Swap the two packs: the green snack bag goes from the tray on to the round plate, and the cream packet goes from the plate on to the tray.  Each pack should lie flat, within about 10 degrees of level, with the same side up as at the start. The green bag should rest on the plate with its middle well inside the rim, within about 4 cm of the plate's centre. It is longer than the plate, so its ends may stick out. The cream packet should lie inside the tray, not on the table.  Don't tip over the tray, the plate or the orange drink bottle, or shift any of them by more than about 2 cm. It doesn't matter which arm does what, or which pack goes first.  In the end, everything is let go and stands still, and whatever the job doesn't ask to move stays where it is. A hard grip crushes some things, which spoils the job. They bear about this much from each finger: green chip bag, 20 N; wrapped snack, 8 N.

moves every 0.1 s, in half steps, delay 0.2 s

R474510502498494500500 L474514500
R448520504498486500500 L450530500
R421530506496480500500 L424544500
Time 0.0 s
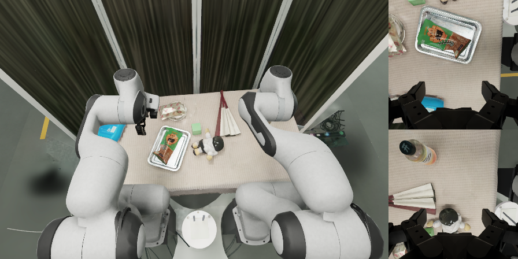C562 R565719369498600500502500400085e568635250 L440718367498600500499500400085e443635248

R405538509494476500500 L410556499
R399546513494476500500 L406562497
R423540512496482502500 L430552497
R425538515496484502500 L432550497
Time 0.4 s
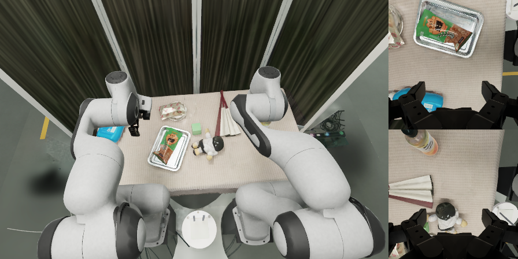C562 R553722368499600498514499401085e569634252 L429723367499600501500501400085e443635249

R423538514496484502500 L430552499
R411538516496480502500 L420556500
R423532516496484502500 L432548499
R418532518494482502500 L428552497
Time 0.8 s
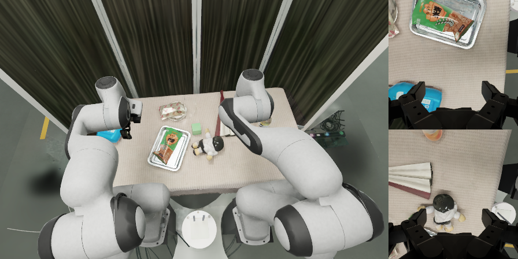C562 R543726369500600497523497403085e569632258 L419729367499600501500501400085e442633253

R414534520494482502500 L426552499
R404538519494478502500 L416558498
R418534518496482502500 L432550497
R416536518494482502500 L428552497
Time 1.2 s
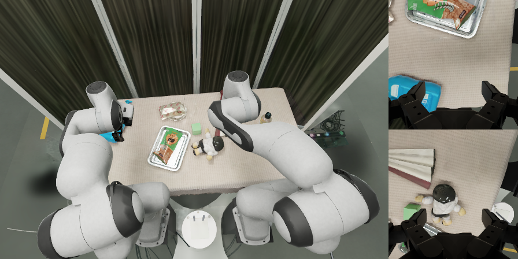C562 R532730370501600495532495405085e568630264 L409735367499600501500501400085e441631258

R414536518494480502500 L426552499
R404538519494478502500 L416556500
R418534518494482502500 L430548499
R414536518494482502500 L426548501
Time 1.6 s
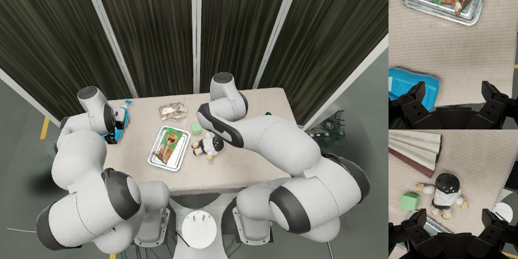C562 R522734371503600494541493409085e566628272 L399742366499600501500501400085e440629264

R410538518494480500500 L422548502
R402540519494478500500 L412550504
R419534516496482500500 L426542503
R416536520496480500500 L436540503
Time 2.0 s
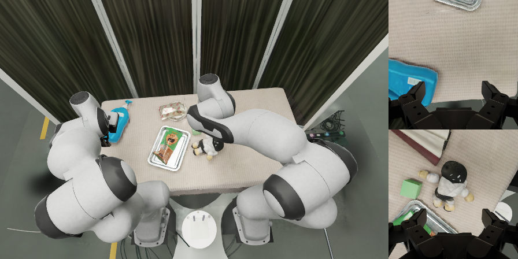C562 R510738371504600492550491414085e562627281 L389748366499600502500502400085e437628272

R416538522496480498500 L444536504
R408542523496476498500 L446534504
R424536523496480498500 L458528505
R420540522496480496500 L470520504
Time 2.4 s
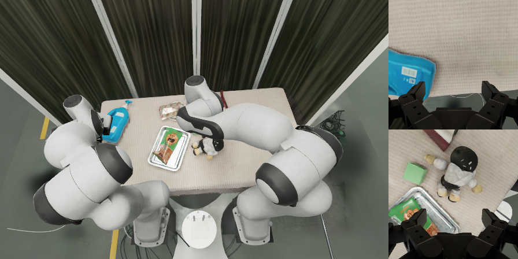C562 R499742372505599490558489419085e558628290 L381752366498600501499501400085e434628279

R416540524498478496500 L484514505
R406542523498476496500 L492508505
R420536520498482498500 L496506504
R416540520498482498500 L496506504
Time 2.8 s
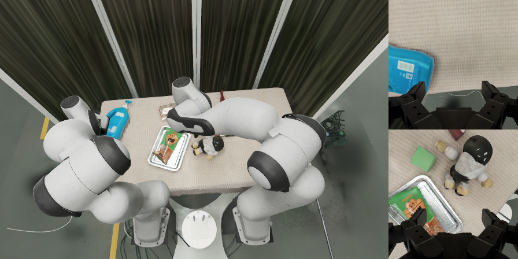C562 R488746373508599490566487426085e554629299 L377754366498600500499500400085e433628282

R414542522498482496500 L496506502
R406544523498478496500 L496506500
R420538518498484496500 L498504500
R419544516496484496500
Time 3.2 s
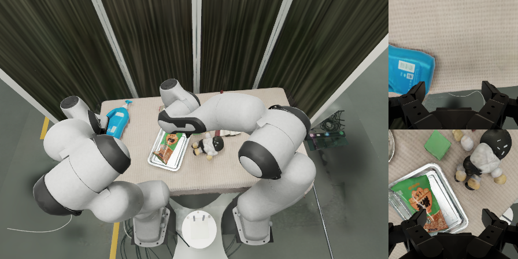C562 R477750374510599490573486434085e548632307 L377755366498600500498500400085e433628283

R419548516496482494500
R412554518496480494500
R427546515496484494500
R433554511497484492500
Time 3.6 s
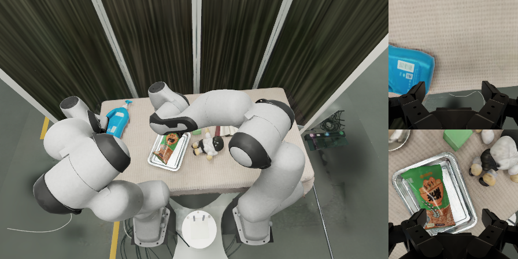C562 R466756375512599491580485441085e542637316 L377755366498600500498500400085e433628284

R443558510497484492500
R449558510497484492500
R455554509497486492500
R463544509496490494500
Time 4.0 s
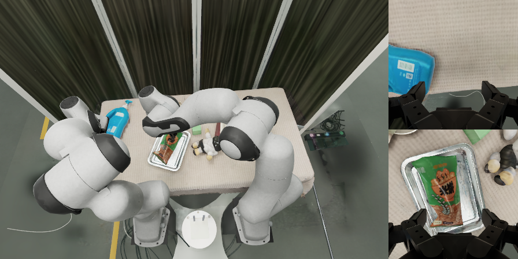C562 R458763376514599491584483449085e536643323 L377755366498600500498500400085e433628284

R475538510498490494500
R485532509498492494500
R491530507498492494500
R496528506498492496500
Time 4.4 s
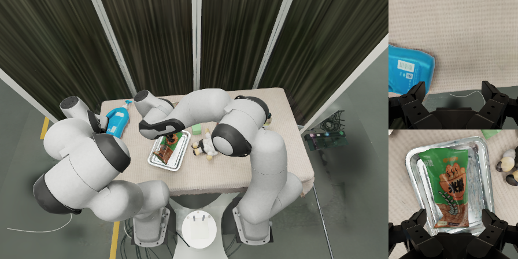C562 R454769376516598490586481453085e533647327 L377755366498600500498500400085e433628284

R496526506500492496500
R495526508500492496500
R493526508500490498500
R491522509500492498500
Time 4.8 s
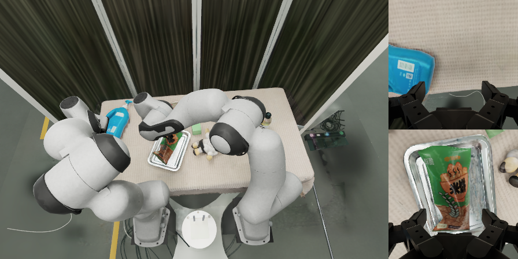C562 R454772375518598490587480454085e531649328 L377755366498600500498500400085e433628284

R491518509500494498500
R491512511
R493510512
R493508510
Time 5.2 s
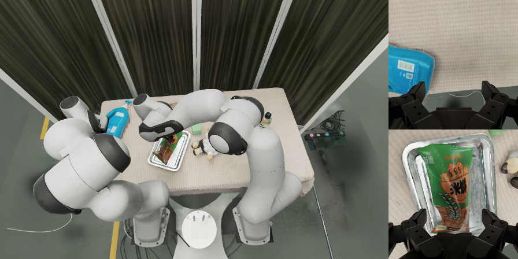C562 R454774375518598490587479456085e531650329 L377755366498600500498500400085e433628284

R495508510
R495508508
R498506506
R500504504
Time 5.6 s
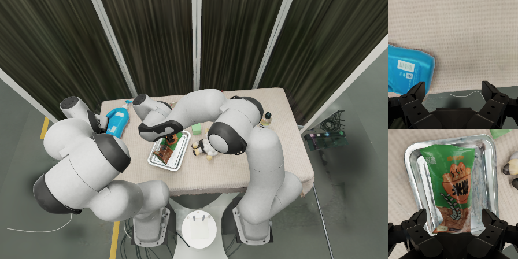C562 R453774376519598491588479457085e530651330 L377755366498600500498500400085e433628284

hold
hold
R502496498
R502496498
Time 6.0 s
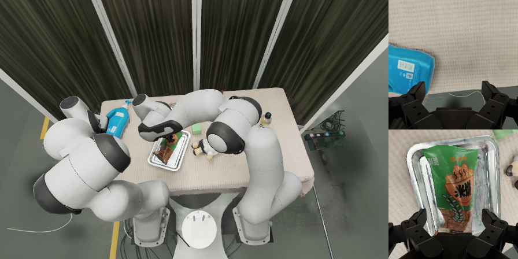C562 R453775377519598491588479457085e529652330 L377755366498600500498500400085e433628284

R502496498
R502496498
R502498498
hold
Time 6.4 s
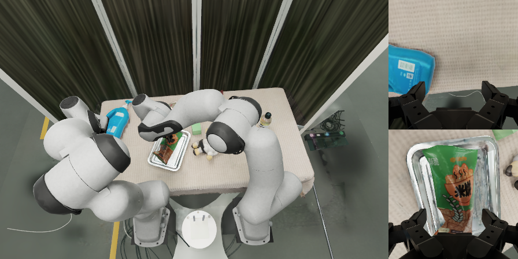C562 R453775377519598491588479457085e529652330 L377755366498600501498501400085e433628284

hold
R507522492
R511544489502498502500
R511546489
R511558489
R507558492
R504554494502502506500
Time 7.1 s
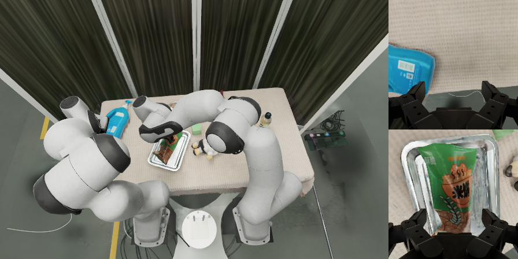C562 R454779375521597490588477459085e529653331 L377755366498600500498500400085e433628284

R502548494502502506500
R500540496504502506500
R500534496504502504500
R498532496504502504500
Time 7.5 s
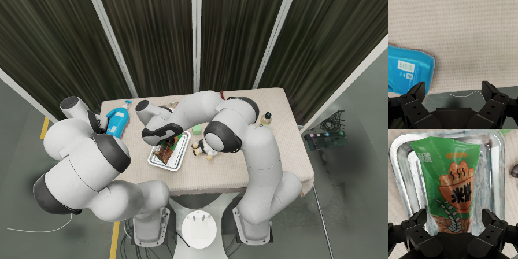C562 R456785375521597490588477459085e528655332 L377755366498600500498500400085e433628284

R498530496504504504500
R498532496504504506500
R498530498504504506500
R498524498504504506500
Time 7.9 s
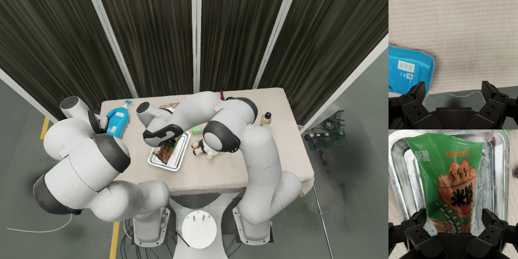C562 R456788374521597490589477460085e527656333 L377755366498600501498501400085e433628284

R498520498504504506500
R496514498504504506500
R496512498504504504500
R496512498504504504500
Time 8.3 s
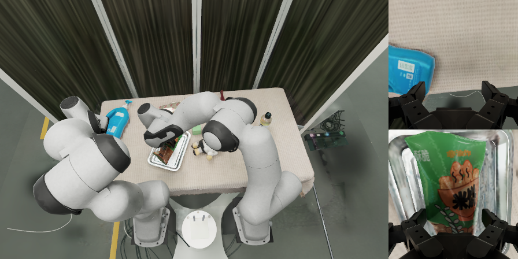C562 R456789374521597490589477460085e527657334 L377755366498600501498501400085e433628284

R496512498504504504500
R496510498504504504500
R498508498
hold
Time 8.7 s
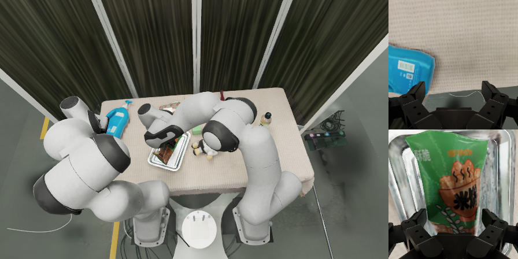C562 R456790374519598491589479459085e527657334 L377755366498600501498501400085e433628284

hold
hold
hold
hold
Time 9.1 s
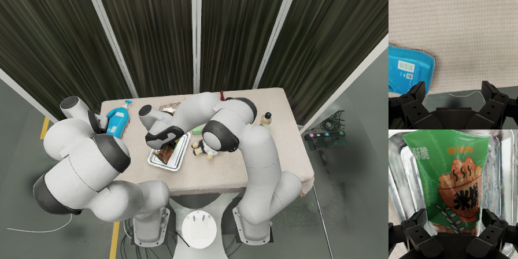C562 R456791374518598491588480458085e527657334 L377755366498600501498501400085e433628284

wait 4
R500498500500500500493
R500498500500500500493
hold
hold
hold
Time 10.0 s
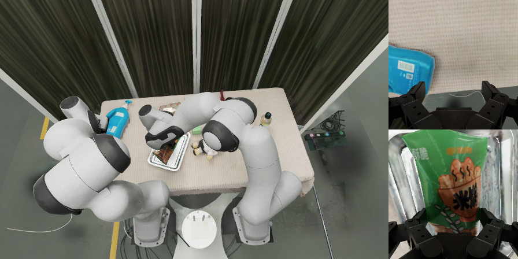C562 R456791374518598491588480458078e527656334 L377755366499600500498500400085e433628284

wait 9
R502488500
R502476500
R502446500
R502418498
R504384496
R505362490
R505390486
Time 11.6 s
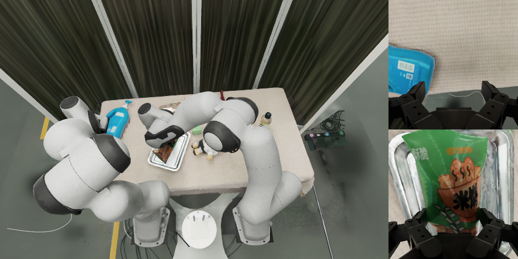C562 R455785376518598493588481457078e528653331 L377755366499600500498500400085e433628284

R507426484494498500500
R509466485492498499500
R511490483490498499500
R511500483490498501500
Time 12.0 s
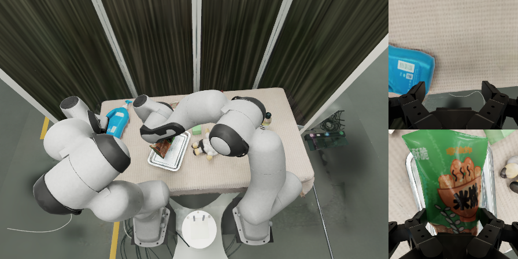C562 R455771376518598496588482456078e531648327 L377755366499600500498500400085e433628284

R507498484490498501500
R505494488492498501500
R501492492
R500492496
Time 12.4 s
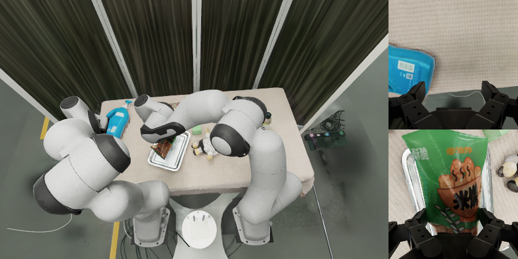C562 R456772375518598492588480458078e532648327 L377755366499600500498500400085e433628284

R498494498
R498494500
hold
hold
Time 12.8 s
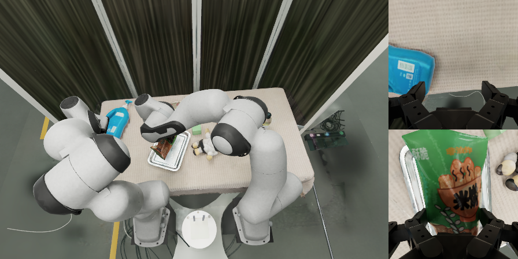C562 R456771374518598491589480458078e533647327 L377755366499600500498500400085e433628284

hold
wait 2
R510480505 L519500519498498500500
R518458507 L539502539496496500500
R543448517 L558504558496494500500
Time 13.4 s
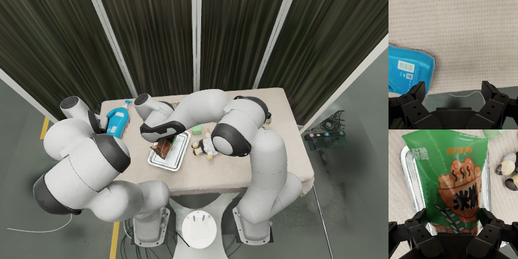C562 R456770374518598491589480458078e533646326 L377755366499600500499500400085e433628284

R564444527 L567506571494492500500
R582448530 L569510575494492500500
R569466519 L544512557494492500500
R573478517 L540514557494492498500
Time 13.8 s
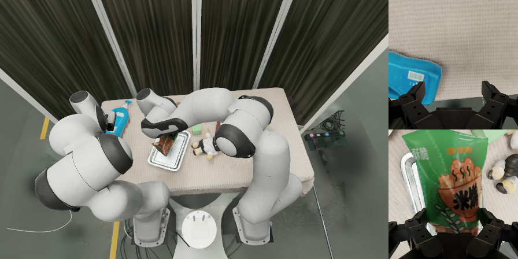C562 R462763378518598491589480458078e537643324 L388754374498600499501499400085e434628286

R577486518 L542516559494492498500
R587488522 L549516568492490497500
R575492522 L542516559494492498500
R578492526 L547516564494492498500
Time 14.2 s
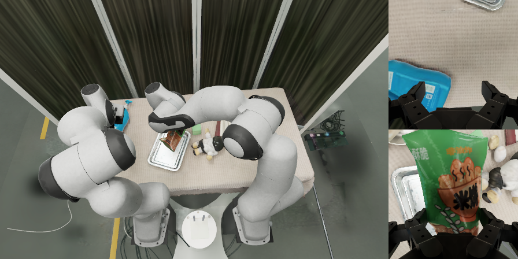C562 R472760381519598490588479458078e542640321 L395754381498600497505497400085e434628291

R580494528 L549518566492492497500
R588496531 L555518572492492497500
R570498527 L545518563494492498500
R572498529 L547518566494492498500
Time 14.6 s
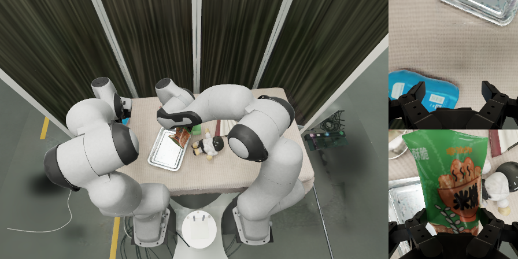C562 R484758385520597489588477458078e546637319 L404755389499600495508495400085e435628297

R574498531506500504500 L549520568492492497500
R582498534506500504500 L555520572492490497500
R568500529506500504500 L545518563494492498500
R570500531506500504500 L549520568494492498500
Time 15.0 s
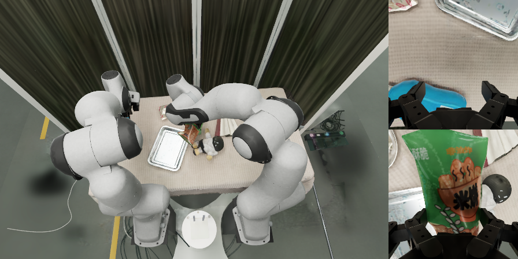C562 R496757389520597489588477458078e549635317 L412755397499600493511493401085e437630303

R572500533506500504500 L551522570492492497500
R582498536506500504500 L557522574492490495500
R568500533506500504500 L547522566494492496500
R572498533506500504500 L551524568494492496500
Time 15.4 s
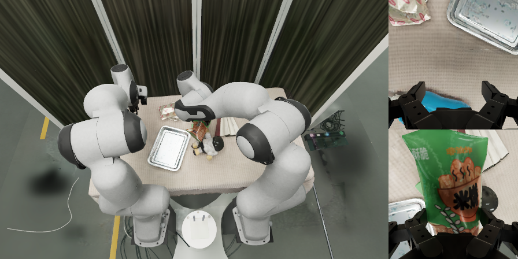C562 R507756393521597488588476458078e552634315 L420755405500600491514491401085e438632310

R574498535506498504500 L553524570492492497500
R581498538506498504500 L559522576492492497500
R566500533506498504500 L549522568494492498500
R570500535508498503500 L553524570494492496500
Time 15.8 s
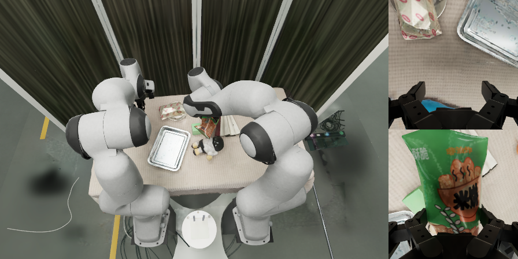C562 R519756397520597488588477458078e555633314 L428756413500599488517489402085e440634317

R574500535508498503500 L555526572492492495500
R581500540508498503500 L560526579492490495500
R566500533508498503500 L547526568494492496500
R560502532508498501500 L553530570494492496500
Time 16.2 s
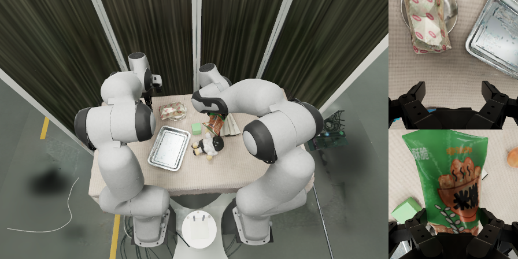C562 R529755401519597488588477457078e558633314 L437756421501599486521486403085e442638323

R552502528508498501500 L555534570492492495500
R550502528508496501500 L563536577492490495500
R540502525508496499500 L549534566494492496500
R527502520508496499500 L551546566494492496500
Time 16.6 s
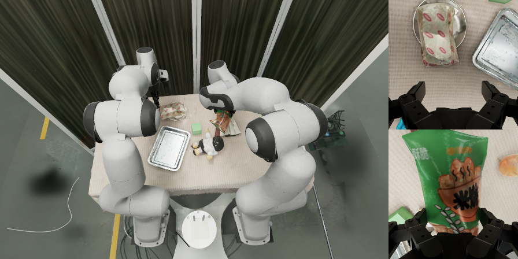C562 R537754404518598487588478457078e559633314 L445757429502599484524484404085e444642330

R515502517508496499500 L546552560494492496500
R507504515508496499500 L544554555494492496500
R507504515508496499500 L540554551494494496500
R507504515508496499500 L533546545494494496500
